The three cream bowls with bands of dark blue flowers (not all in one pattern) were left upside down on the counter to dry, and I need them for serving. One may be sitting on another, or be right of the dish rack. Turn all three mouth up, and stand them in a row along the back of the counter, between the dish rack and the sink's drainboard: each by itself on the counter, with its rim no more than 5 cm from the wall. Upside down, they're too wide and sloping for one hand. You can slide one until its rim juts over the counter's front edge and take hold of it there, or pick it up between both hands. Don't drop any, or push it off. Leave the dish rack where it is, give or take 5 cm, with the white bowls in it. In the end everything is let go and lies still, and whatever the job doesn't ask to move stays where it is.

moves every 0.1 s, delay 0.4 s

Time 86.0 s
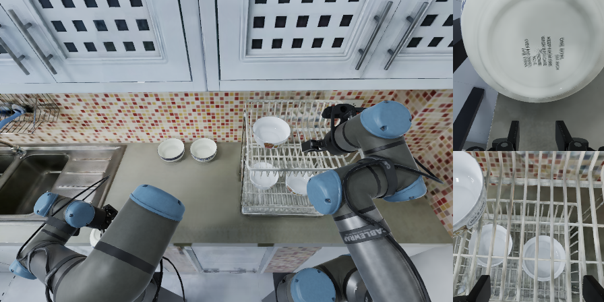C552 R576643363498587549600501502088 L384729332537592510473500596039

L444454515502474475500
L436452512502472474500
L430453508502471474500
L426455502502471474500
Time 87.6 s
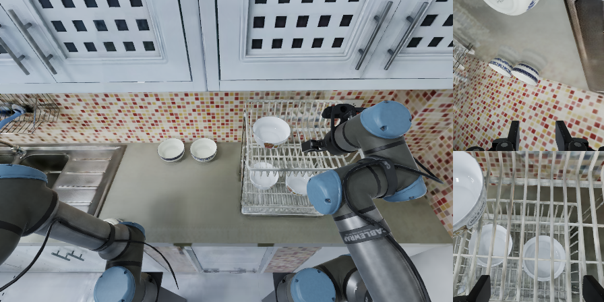C552 R576643363498587549600501502088 L320686336561539569422546543039

L496529486501499489500
L498544478502499483500
L501556473503499479500
L506564468504500475500
L513568466506500472500
L522569465509500469500
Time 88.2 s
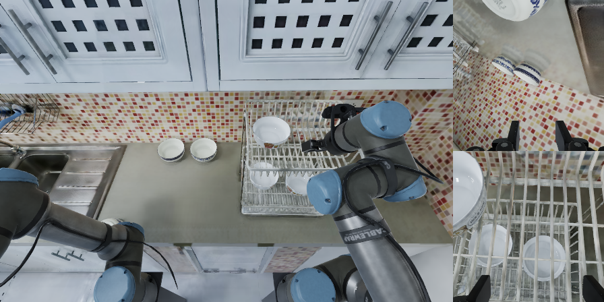C552 R576643363498587549600501502088 L319693333564533569426552543039

L530566466511499468500
L536561468513499467500
L541554471515498468500
L545546476517498470500
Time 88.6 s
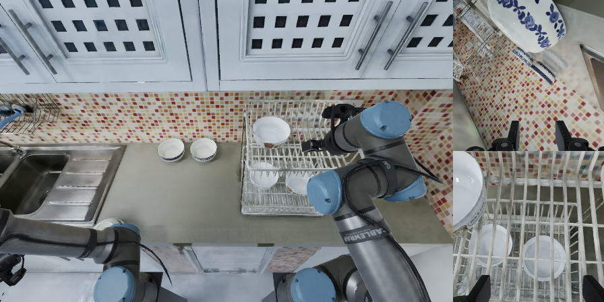C552 R576643363498587549600501502088 L323717321571507571446570547039

L546537480518497471500
L544528484518497473500
L540521487517496476500
L535514491516496480500
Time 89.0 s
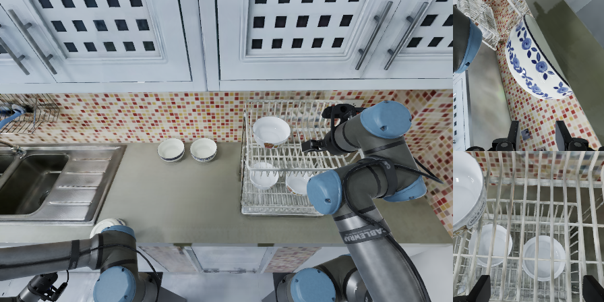C552 R576643363498587549600501502088 L336739310564466569476576560039

L529509494514496484500
L522505496511497488500
L513503497506498493500
L505501499503499497500
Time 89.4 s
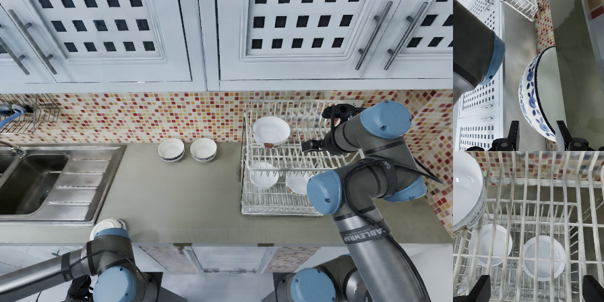C552 R576643363498587549600501502088 L352749305544433559496565576039

hold
hold
hold
hold
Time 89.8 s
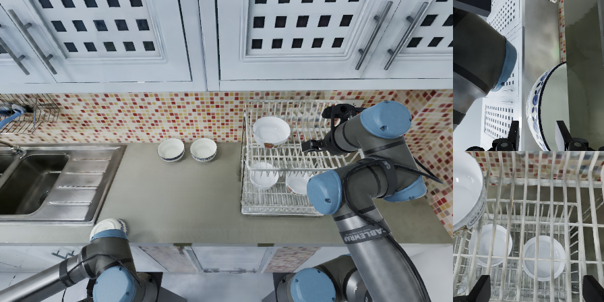C552 R576643363498587549600501502088 L360751304533421551502555584039

L502494502
L504490505
L505486508
L505487508
L503490506
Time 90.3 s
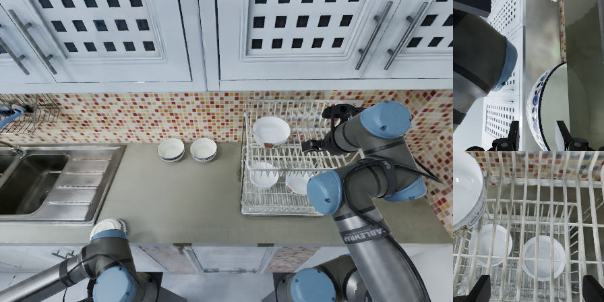C552 R576643363498587549600501502088 L360751304532420551502554584039

L504491506
L504490507
L505487508
L505487508
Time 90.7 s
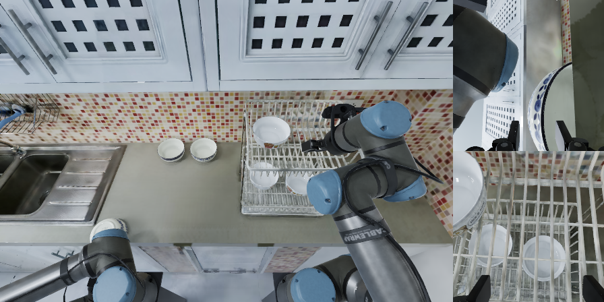C552 R576643363498587549600501502088 L362746306532420551502554584039

L504491506
L503494505
L502495504
L501496503499500500460
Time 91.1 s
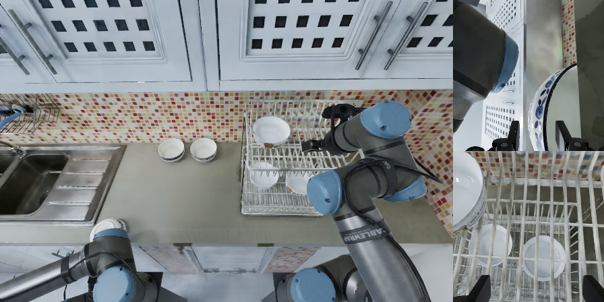C552 R576643363498587549600501502088 L363743308532420551502554584039

L500498501499500500460
L500500500499500500461
L500500500500500501477
L500500500500500501482
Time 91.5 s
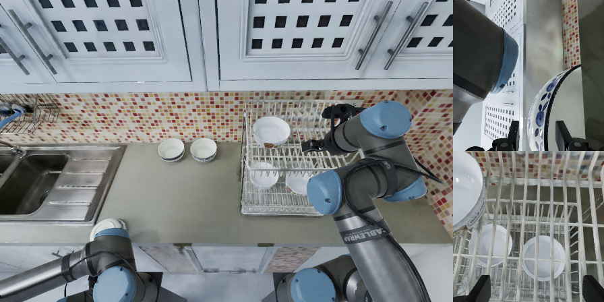C552 R576643363498587549600501502088 L364740310532420551502554584039

L500500500500500500482
L500500500500500500483
hold
hold
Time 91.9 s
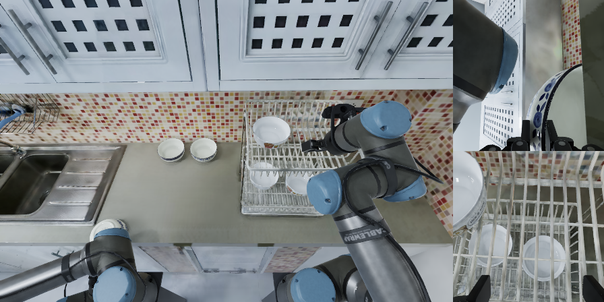C552 R576643363498587549600501502088 L364740310532420551502555584018

hold
hold
L500494500
L500488500
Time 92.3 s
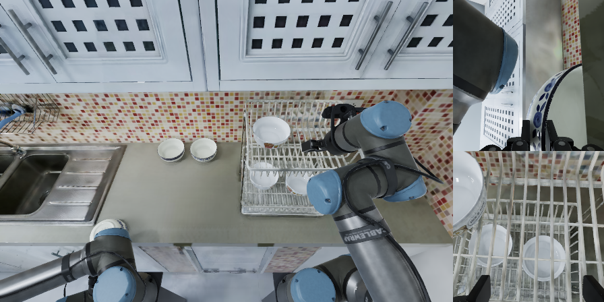C552 R576643363498587549600501502088 L364740310532420551502554584018

L500483500
L500483500500500500484
L500483500500500500485
L500483500500500499486
L499483500500500499488
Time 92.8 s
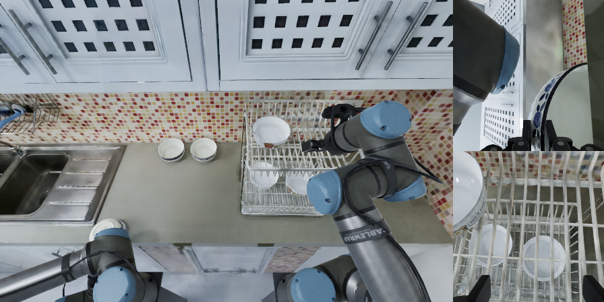C552 R576643363498587549600501502088 L364737310532420551502555584016

L499489500500500500488
L499489499500500500490
L500487500500500500490
L500482499500500500490
